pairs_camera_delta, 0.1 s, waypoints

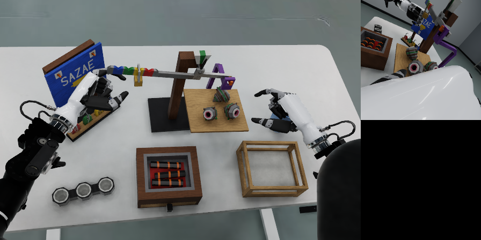R 194 -30 883, -99 -12 12, 13 -99 5, 54, tips -45 114 187, -44 184 202, -49 123 148, -68 130 137, -88 137 128. L -133 -81 808, 97 -23 3, -22 -88 43, 31, tips 36 109 189, 39 177 201, 43 125 148, 65 130 140, 85 134 133. Camera 850, 13 -50 -86

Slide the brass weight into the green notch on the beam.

R: position x=-1 y=+0 z=+1 rotation rx=-0.5 ry=-0.5 rz=-0.4 grip=+5 thumb thumb_x=+0 thumb_y=+0 thumb_z=+0 index index_x=+0 index_y=+0 index_z=+0 | L: position x=+3 y=-4 z=+1 rotation rx=+0.5 ry=+0.5 rz=+0.3 grip=-2 middle middle_x=+0 middle_y=+0 middle_z=+0
